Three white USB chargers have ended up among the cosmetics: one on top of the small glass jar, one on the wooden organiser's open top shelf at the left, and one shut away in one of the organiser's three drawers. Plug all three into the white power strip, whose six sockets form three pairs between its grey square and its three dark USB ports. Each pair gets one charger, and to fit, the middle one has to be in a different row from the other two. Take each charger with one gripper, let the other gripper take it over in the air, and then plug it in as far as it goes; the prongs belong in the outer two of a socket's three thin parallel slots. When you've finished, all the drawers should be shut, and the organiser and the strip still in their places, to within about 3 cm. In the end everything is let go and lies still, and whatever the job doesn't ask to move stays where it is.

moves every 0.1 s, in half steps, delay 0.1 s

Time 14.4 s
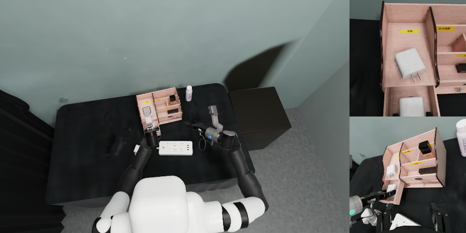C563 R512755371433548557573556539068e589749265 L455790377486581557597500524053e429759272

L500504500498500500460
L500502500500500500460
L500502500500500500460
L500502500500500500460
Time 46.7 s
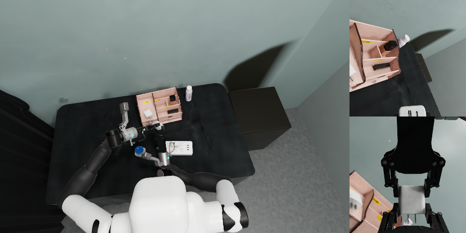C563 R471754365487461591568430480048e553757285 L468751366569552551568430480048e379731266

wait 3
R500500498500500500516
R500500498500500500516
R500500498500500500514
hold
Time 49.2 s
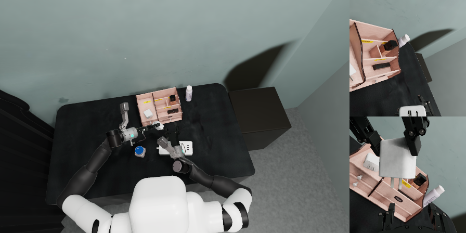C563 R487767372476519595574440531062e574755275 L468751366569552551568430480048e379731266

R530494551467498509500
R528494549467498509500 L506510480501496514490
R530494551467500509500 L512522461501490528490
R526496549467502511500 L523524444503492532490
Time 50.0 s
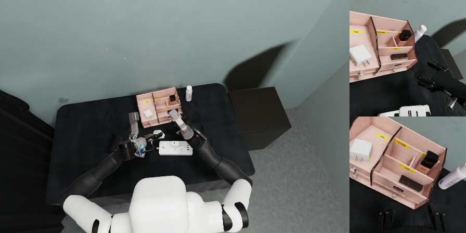C563 R495772387469561573579474556062e574749288 L470759354542569559589455488048e381732268

R516500542467506513500 L530528453505492531490
R513500539467506513495e487462555 L534534457507492531490
R515500539467506513495e491452557 L536540459509492529490e524436593
R513494529484504505500 L543548470514494527490e528326657
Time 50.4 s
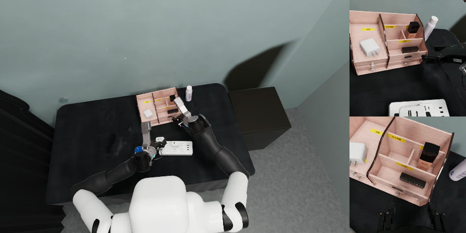C563 R497774393464575556582497557060e570744296 L475765346521573565597477495048e389734277

R507492515 L527552488521494536490e591254695
L508538501517494530490e594302643
Re515482509 L493540511519494530490e615338607
Re521476512 L497534516518498524490
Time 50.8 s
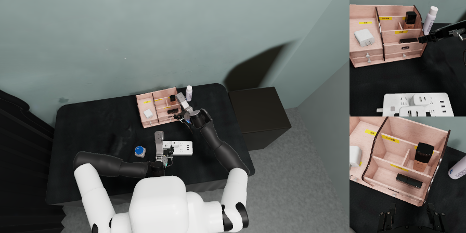C563 R498773396464577553583500556058e569741300 L481774342508571570599490499048e401707301

R507496507 L512534503511502515490
L510528501507500511490e578466525
L504524500503500506490e559474517
Re519476510 L504518502
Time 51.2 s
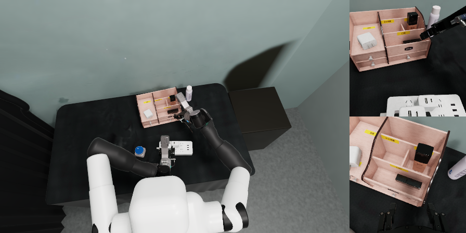C563 R498773396464577553583499556058e571738301 L483781343501566575600499499048e417695310

Re523472512 L498518500
R506500503 L500518498
L500518498e526490504
L502518498e530488505
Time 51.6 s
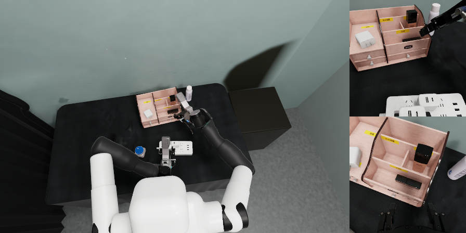C563 R498773396465577553583499556058e574735302 L483784343501566575600500499048e421694311

Re517474510 L502512502
Re521470512 L500508500
R508500505 L498506498
hold
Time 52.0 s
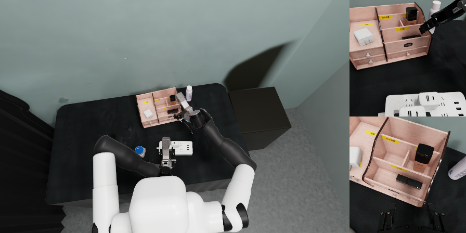C563 R498773396464577553583499556058e576733303 L483786343501565576600500499048e424693311

hold
hold
hold
hold
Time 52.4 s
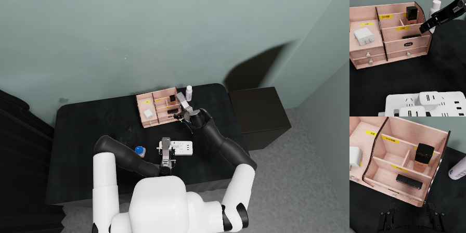C563 R498773396464577553583500556058e576732303 L483786343501566576600500499048e424693311

hold
hold
hold
L502502504
L501504508
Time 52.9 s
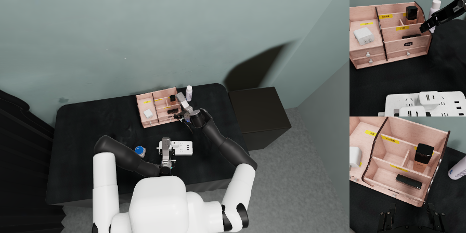C563 R498773396464577553583500556058e576732304 L483786343501565576600500499048e424694311

L501506510
L501508510
L499506506
L498504502e512494501
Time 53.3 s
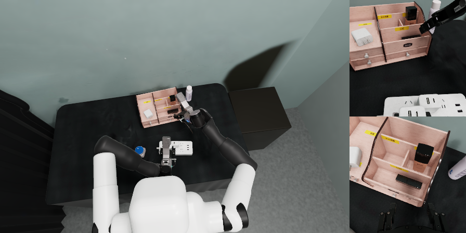C563 R498773396464577553583500556058e576732304 L483787345501565576600500499048e425694311

Le512494501
L500500502
hold
L500502500
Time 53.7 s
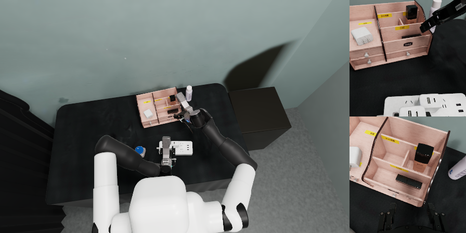C563 R498773396464577553583500556058e576732304 L483788345501565576600500499048e426694312

hold
L500504500
L500504500
L500504500
L500506498
L500500500
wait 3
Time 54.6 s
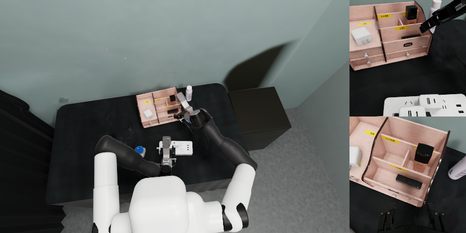C563 R498773396464577553583500556058e576732304 L483788345501565576600500499048e426694312

L500498500
L500496500
L500496498
L498498496500498500490
L498500498
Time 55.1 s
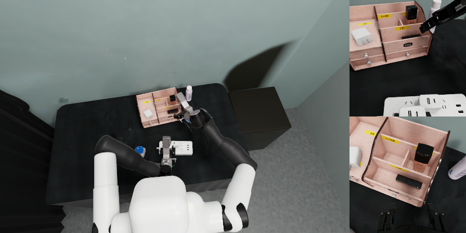C563 R498773396464577553583500556058e576732304 L483788345500566576600500499048e426693312

L500502498
hold
L500504498
L500504500
L500504500
L502504500
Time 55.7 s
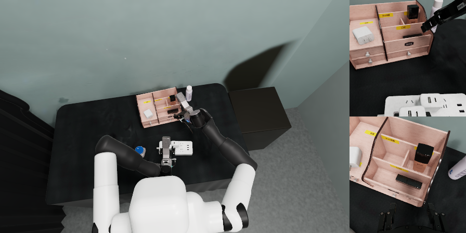C563 R498773396464577553583500556058e576732304 L483788345500566575600500500048e426694312

L502504500
L500504500
L500504500
L500506498
L500506498
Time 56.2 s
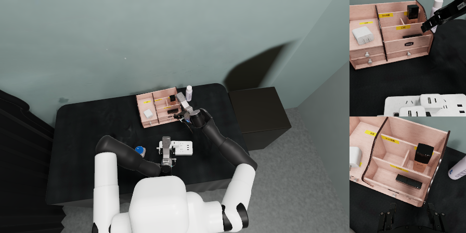C563 R498773396464577553583500556058e576732304 L483789345500565576600500500048e426694312

L500506498
L500508500
L502510500
L502508500
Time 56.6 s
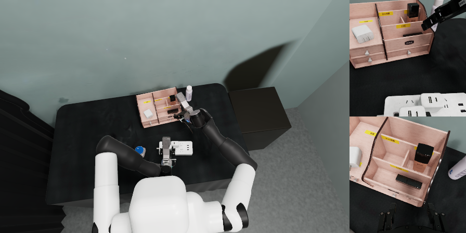C563 R498773396464577553583500556058e576732304 L483790345500566575600500500048e426695312

L502508500
L500508500
L500506500
L500504502
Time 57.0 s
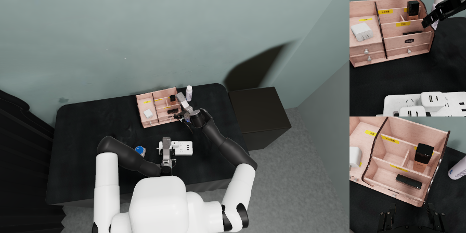C563 R498773396464577553583500556058e576732304 L483792345500566575600500500048e427696312

L502504502
hold
L502502500
L502502500
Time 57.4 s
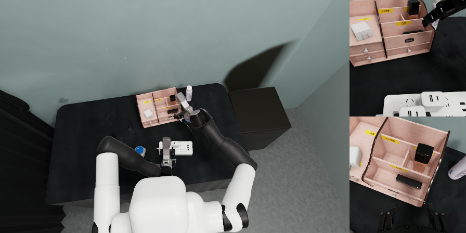C563 R498773396464577553583500556058e576732304 L483792345500566576600500500048e427697312

L500504500
L500504500
L500500500
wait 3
L500500500500500500514
L500500500500500500511
L500500500500500500510
hold
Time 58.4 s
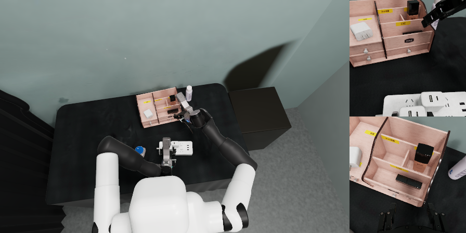C563 R498773396464577553583500556058e576732304 L483792345500565576600500500057e427696312

hold
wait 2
L500470500
L498440500500502500500
L500422504
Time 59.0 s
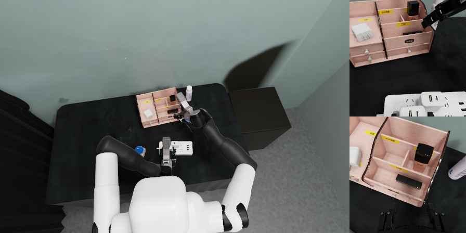C563 R498773396464577553583500556058e576731304 L483789345500566575600501500058e426694311

Re509482507 L498448504
Re513478507 L488452505496514496500
L474444504492528495500
L471448509496518496500
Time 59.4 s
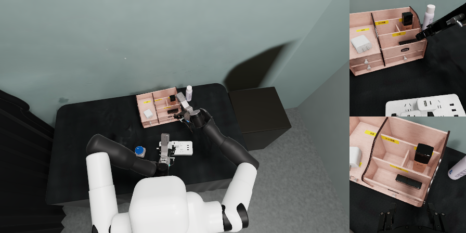C563 R499773396465577553583499556058e577729304 L482778345507568573600499491058e417685309

R498502498 L469450507494520495500
R498502496 L467446505490530495500
R468502493e491486515 L457438512495526493495e381468413
R440500493e470490523 L463446511496522496495e399488417
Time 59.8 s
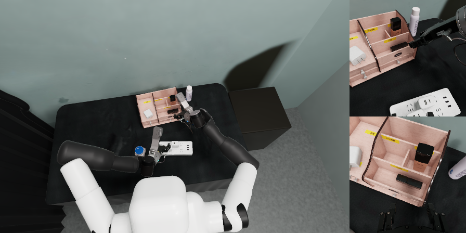C563 R498773396464577553583500556058e577729305 L477768346523571566596495472057e398674298

R424498491 L469454507495520493500
R425498489 L473450510495522493500
R425498489 L469450511494522495500
R425500487 L469452515496520496500e452502435
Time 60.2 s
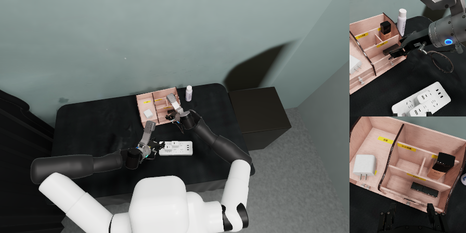C563 R484773395465577554583500556058e569730309 L472760345538574556589488456054e383671283

R425500489 L469452515498520496500e457512440
R425500489e450490520 L471452513496520496500
R427498489e450486520 L469452513496520496500
R428496492 L469450515496522496495
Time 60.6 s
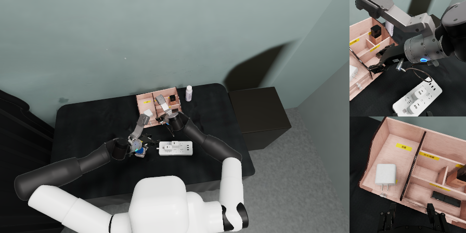C563 R469773392464577553583500556058e558730312 L467751346548575545580484442054e375671272

R433498490 L471456513496520496495
R441500491 L474462516498514498500
R454500494 L479470512498512498500
R474498498 L487482509500506498500e494508495
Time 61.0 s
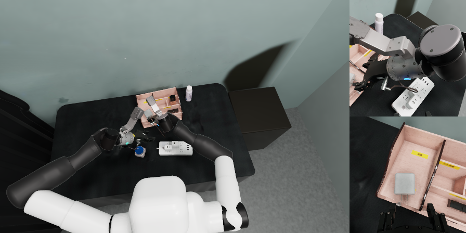C563 R457773391464577553583500556058e549730314 L462744347556575535570479432049e373671267

R492498499 L487482509500506500500e494510495
L488480503496510500500
Re505486509 L487478507498510498500
Re507484509 L487482509500508498500
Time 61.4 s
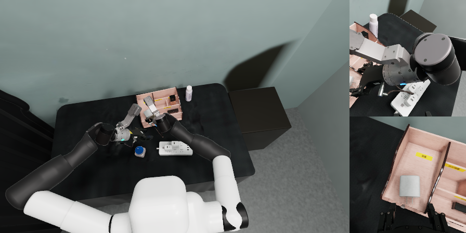C563 R455773390464577553583500556058e546729314 L460740347559575530565477428049e373671266

R504498504 L489484507500506498500
L489486507500506500500
L490486505498506500500
L491486505498506500500
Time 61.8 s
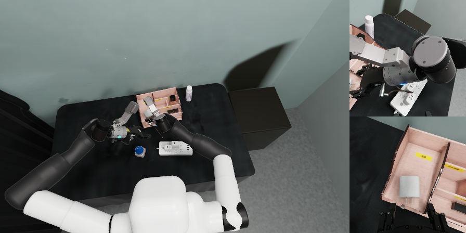C563 R455773390464577553583500556058e547728315 L458737348562574525561475425049e373671266

L493490505
L496494504
L498498502
hold
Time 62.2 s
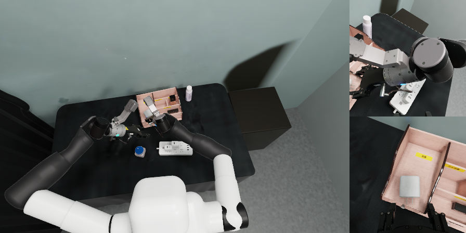C563 R455773390464577553583500556058e547728315 L457736348563574523559474424049e373670267

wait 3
R493516511
R486530521500502500500
R484532519
R485526515498502500500
R489520513
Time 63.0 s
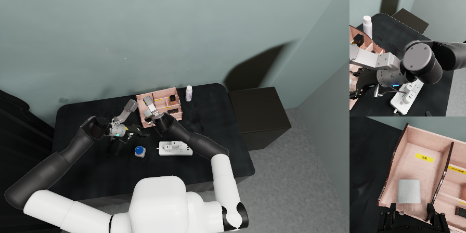C563 R453778394465577553584500555058e543727315 L457736348562574524559475424049e373670266

R489516511
R491510507
R493508505
R491508505
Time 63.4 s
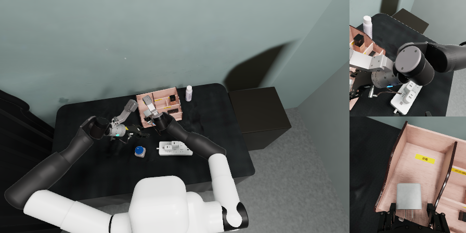C563 R452781396465577553584500554058e540727315 L457736348562574524559475424049e373670266

R491510505
R491510505
R494508503
R496504502500500500460
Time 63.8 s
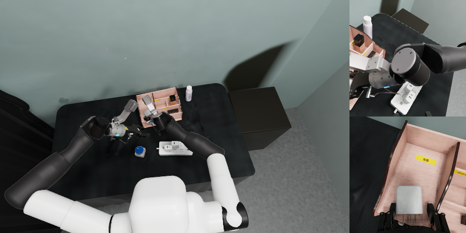C563 R451783398465577553584500554058e538726315 L457736348562574524559475424049e373670266

R496500500502500500460
R496498498502500500460
R496500496500500500460
R498504496498500500460
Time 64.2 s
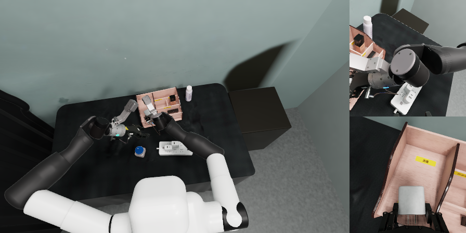C563 R450783398465577554584500554048e538726315 L457736348562574524559475424049e373670266

hold
hold
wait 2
R505472488504500502490
R510446475506500505490
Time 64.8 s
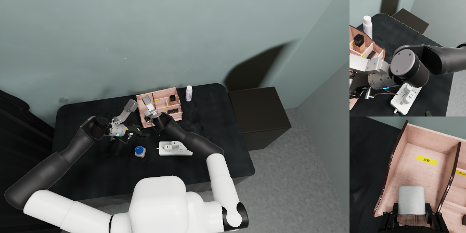C563 R450783397466577554584500554048e539727315 L457736348562574524559475424049e373670266

R508456483504500504490
R519470472511500513490
R534474457522502520490
R533486463517502514490
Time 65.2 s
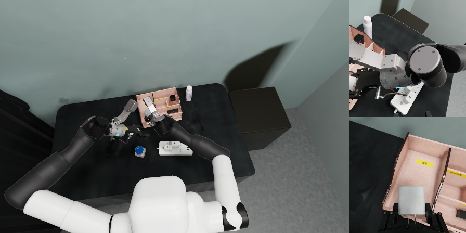C563 R453774392461570560584502553048e548730313 L457736348562574524559475424049e373670266

R528486456515500515490
R534472455522502520490
R532486461515502513490
R528488458517500514490
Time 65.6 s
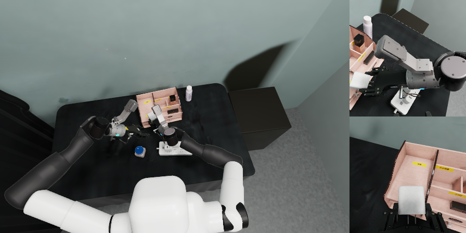C563 R459769384454556569585505553048e563736306 L457736348562574524559475424049e373670266

R534474453524500520490
R528492458513500513490
R521496468511500509490 L520506522498510498500
R523484472519502512490 L540512542494520495500
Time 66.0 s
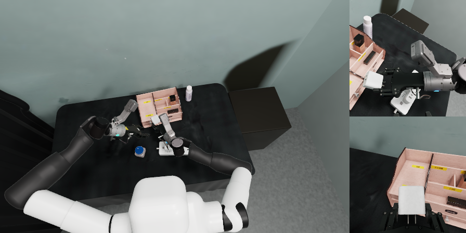C563 R465765377449541576585507553048e573739299 L458736349563574523558474423049e375670268

R527490464519502512490 L550520551492524497500
R523494464519502512490 L549522553492524497495
R523492470519502512490 L551520553492524497495
R523496472517502510490 L548520548492522497500
